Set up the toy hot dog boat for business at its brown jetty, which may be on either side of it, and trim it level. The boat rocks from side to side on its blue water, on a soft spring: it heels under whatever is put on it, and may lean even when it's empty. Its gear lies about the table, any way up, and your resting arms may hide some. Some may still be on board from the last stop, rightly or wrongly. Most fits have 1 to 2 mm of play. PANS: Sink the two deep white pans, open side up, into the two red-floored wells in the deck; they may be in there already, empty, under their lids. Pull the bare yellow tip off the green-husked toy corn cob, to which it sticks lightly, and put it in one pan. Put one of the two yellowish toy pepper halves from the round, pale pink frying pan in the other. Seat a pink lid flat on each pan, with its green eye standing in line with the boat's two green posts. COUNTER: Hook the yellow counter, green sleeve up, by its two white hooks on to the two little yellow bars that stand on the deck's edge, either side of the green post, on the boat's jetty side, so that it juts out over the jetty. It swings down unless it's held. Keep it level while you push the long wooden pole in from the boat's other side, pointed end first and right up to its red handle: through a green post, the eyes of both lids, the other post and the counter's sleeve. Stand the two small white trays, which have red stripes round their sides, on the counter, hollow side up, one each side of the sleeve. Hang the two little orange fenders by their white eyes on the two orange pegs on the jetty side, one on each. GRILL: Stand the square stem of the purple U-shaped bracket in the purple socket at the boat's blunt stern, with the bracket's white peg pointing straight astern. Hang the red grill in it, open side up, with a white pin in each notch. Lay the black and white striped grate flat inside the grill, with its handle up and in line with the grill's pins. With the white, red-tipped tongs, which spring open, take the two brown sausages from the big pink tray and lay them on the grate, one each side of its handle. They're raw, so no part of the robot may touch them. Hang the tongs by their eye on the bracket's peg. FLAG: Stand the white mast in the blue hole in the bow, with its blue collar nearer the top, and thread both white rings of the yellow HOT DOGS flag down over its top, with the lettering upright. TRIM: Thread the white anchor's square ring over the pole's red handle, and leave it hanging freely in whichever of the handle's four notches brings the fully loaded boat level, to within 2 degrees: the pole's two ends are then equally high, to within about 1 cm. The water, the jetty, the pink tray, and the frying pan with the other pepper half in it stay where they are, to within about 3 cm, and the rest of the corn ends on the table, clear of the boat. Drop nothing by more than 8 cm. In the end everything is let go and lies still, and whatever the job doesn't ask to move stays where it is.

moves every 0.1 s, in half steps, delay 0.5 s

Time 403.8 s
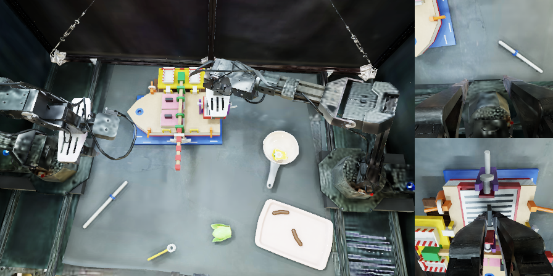C570 R506696351501600508499508400004 L429670309516599499494500400045

R502506504
R502506504
R502506504
R502506504
R502504504
R502504504
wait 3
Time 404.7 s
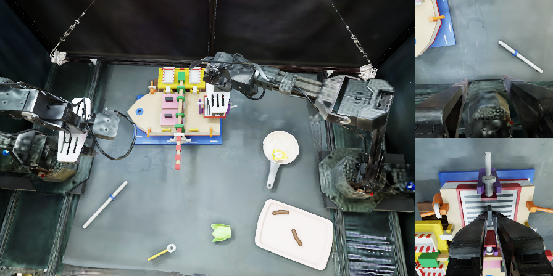C570 R506697352501600502499502400004 L429670309516599499494500400045

R498500500500500500515
R500498502500500500515
R500500500500500500511
hold
hold
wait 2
